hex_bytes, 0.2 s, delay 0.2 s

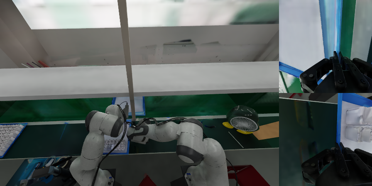R -109 1088 403, -48 87 -11, -88 -48 3, 7. L -229 1111 695, -2 93 38, -2 38 -93, 7. Camera 1142, -1 72 69, 100 1 0

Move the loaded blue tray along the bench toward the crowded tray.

7FE7F9805803804803FFF7FE8038058008087FAFF0
